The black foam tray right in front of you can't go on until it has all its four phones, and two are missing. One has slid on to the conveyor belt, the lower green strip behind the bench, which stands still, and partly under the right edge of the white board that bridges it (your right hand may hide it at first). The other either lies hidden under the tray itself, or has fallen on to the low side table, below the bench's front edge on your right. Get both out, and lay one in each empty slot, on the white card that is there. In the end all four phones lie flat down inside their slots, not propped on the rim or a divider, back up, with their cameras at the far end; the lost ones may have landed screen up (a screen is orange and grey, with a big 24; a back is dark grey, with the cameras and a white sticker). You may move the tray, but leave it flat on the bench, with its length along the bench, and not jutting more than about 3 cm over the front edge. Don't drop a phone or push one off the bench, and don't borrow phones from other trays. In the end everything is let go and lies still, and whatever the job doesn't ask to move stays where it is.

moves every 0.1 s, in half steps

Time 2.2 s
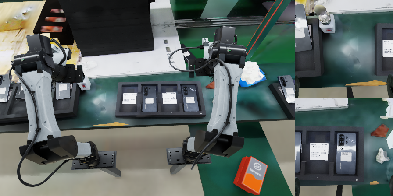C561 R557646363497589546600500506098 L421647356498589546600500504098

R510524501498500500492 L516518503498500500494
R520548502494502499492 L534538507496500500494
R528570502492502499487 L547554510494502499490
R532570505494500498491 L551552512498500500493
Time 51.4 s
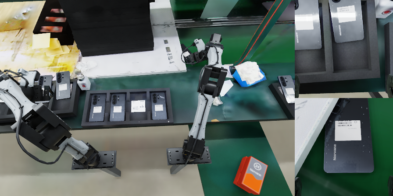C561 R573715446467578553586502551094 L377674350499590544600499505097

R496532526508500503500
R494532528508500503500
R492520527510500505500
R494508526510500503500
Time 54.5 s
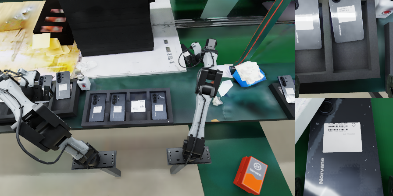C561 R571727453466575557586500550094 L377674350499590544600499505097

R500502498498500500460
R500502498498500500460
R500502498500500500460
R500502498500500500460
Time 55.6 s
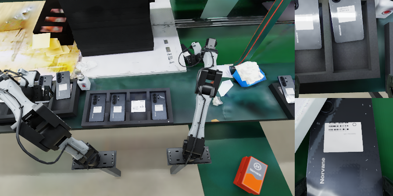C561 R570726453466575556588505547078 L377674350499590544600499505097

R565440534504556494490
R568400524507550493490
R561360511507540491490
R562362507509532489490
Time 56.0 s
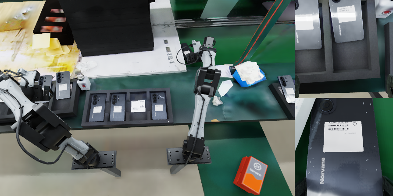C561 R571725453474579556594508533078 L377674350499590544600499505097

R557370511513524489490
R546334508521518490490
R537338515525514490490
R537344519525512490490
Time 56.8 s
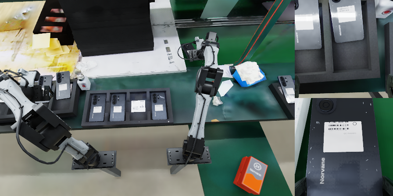C561 R574718449480583551597509524078 L377674350499590544600499505097

R530346529535506489490
R530360531533504491490
R515352509531506491490
R501338488529508490490
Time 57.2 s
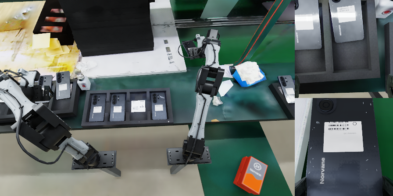C561 R574711447481583552597508523078 L377674350499590544600499505097

R501348492529506490490
R490356495533506491490
R481382492531506491490
R463412467523506494490
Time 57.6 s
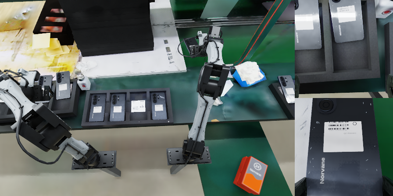C561 R572700439484582555598506520078 L377674350499590544600499505097

R453414466523504494490
R450408472527504492490
R456400476529506492490
R458404476531506493490
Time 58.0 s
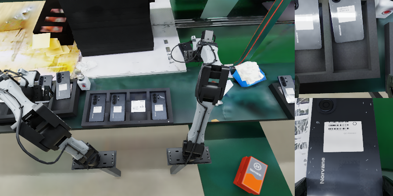C561 R562698428484584553598506520078 L377674350499590544600499505097

R460414473529506492490
R458426470527506492490
R456434470525508494490
R456440470525508494490
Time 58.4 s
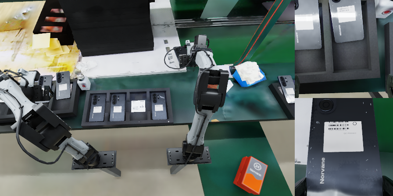C561 R553696417486584553598505519078 L377674350499590544600499505097

R456440470527508494490
R458440470527508494490
R458440470526508496490
R458442472526510496490
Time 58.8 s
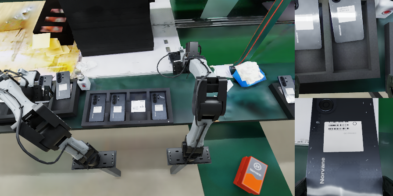C561 R545697407487584552598504518078 L377674350499590544600499505097

R458444470526510496490
R458448470524510496490
R458450470524510498490
R458452470524510498490
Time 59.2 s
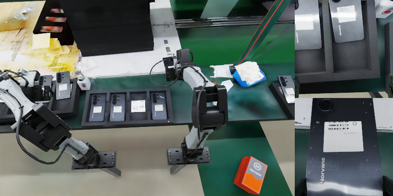C561 R535697395489584553598502518078 L377674350499590544600499505097

R459454468524512498490
R457456468524512500490
R457456468524512500490
R459458468524514500490
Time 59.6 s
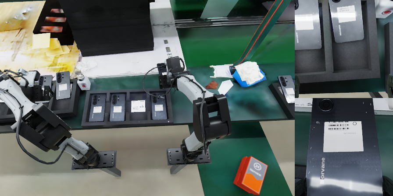C561 R526697384490584553598501517078 L377674350499590544600499505097

R459458468522514500490
R459462468522514500490
R461464465520516502490
R463470461518516500490
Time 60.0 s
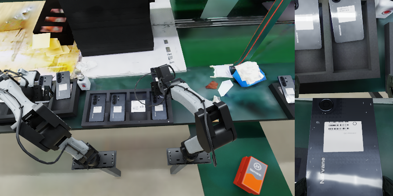C561 R516696375490583554598501517078 L377674350499590544600499505097

R463472459516518499490
R464472457516518499490
R466474457516518501490
R468476455516520501490
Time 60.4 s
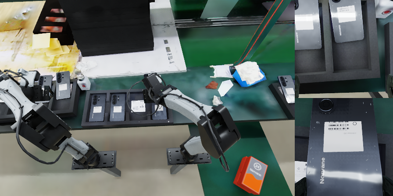C561 R508697365491583554598500517078 L377674350499590544600499505097

R469476457516520501490
R469476457516520501490
R469478457516520501490
R469478457516522499490
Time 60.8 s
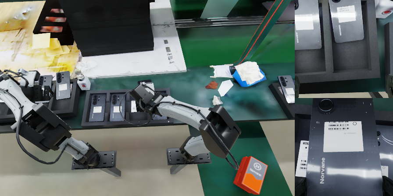C561 R498698353491584554599500516078 L377674350499590544600499505097

R467478459516522499490
R465480463516522499490
R462476471518522502490
R477470490520520504490
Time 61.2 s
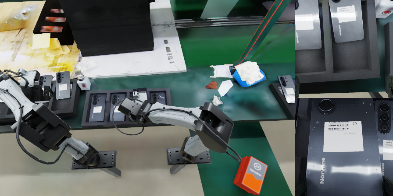C561 R491700341494585552599498514078 L377674350499590544600499505097

R482480498520518504490
R488486503520518502490
R486492505520514500490
R484490505520512502490
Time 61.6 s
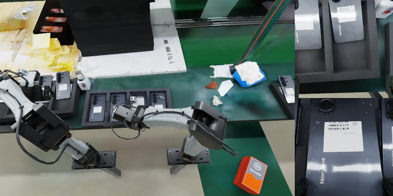C561 R488703337496585552599498510078 L377674350499590544600499505097

R489486513520510504490
R490484519522510504490
R492486521522508502490
R492490521522508502490
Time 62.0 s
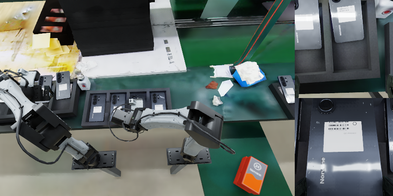C561 R486705335496585553600499509078 L377674350499590544600499505097

R494492520520506502490
R496494520520506500490
R500492520520506500490
R502488522520506498490
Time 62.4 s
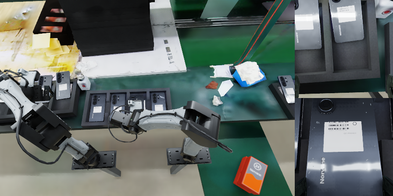C561 R485707335496585553600500508078 L377674350499590544600499505097

R506484525520506498490
R506482525520506498490
R506480525520506500490
R506482525520506498490
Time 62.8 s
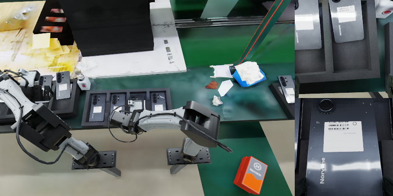C561 R485707335496584554600500508078 L377674350499590544600499505097

R506482523518504498490
R506486519514504497490
R505488514512502499490
R503492508508502499490
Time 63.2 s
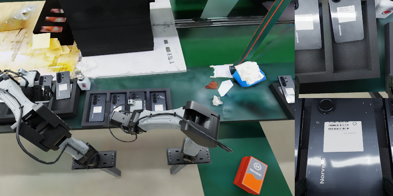C561 R485705337497581559600499506078 L377674350499590544600499505097

R502496504
hold
hold
hold
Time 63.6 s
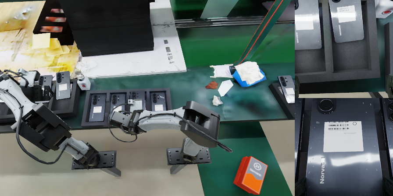C561 R486704338498579561600498505078 L377674350499590544600499505097

hold
R498510498492500499490
R496518498484498499490
R496526504482498500490
R494530505482498500490
R491528513486498503490
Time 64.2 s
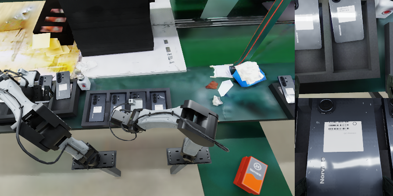C561 R486707339500581558600497505078 L377674350499590544600499505097

R489526515488496503490
R489520509490496503490
R489516507492494503490
R492516503492494503490
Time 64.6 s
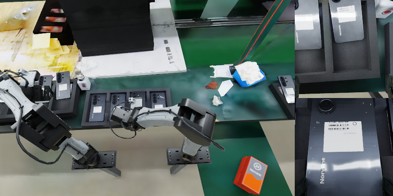C561 R486709341499582557600498504078 L377674350499590544600499505097

R494520501494496501490
R496524500496496502490
R496526496498496500490
R496524496500496500490
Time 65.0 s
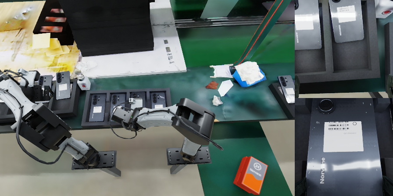C561 R486711342499582557600498505078 L377674350499590544600499505097

R494520498502498502490
R494518499506498502490
R494512499
R496506502
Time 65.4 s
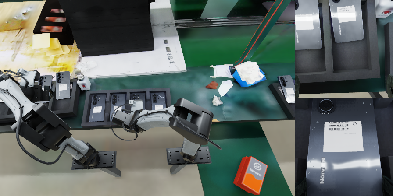C561 R486714341498581558600498506078 L377674350499590544600499505097

R496502504
R498502502
hold
hold
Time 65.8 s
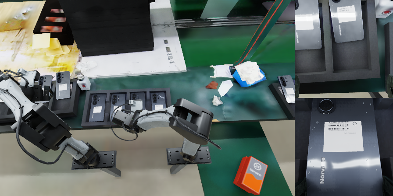C561 R485714342498581559600499506078 L377674350499590544600499505097

hold
hold
hold
R500502500498500498514
